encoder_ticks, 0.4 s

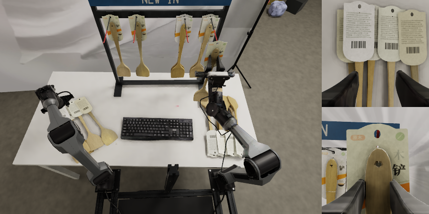R joints 14 81 -59 34 -45 -36, 420 -208 474, 93 -2 37, -3 -100 1, 28. L joints 36 107 -92 1 62 -1, 350 570 176, 23 20 -95, 61 -79 -2, 45. Camera -146 24 1016, 51 0 -86, 0 -100 0
2206,2969,1377,2435,1538,1644,28,2456,3268,1000,2060,2755,2037,45

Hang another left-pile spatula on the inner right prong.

2201,2978,1369,2425,1538,1660,0,2489,3252,1150,2092,2637,2051,45
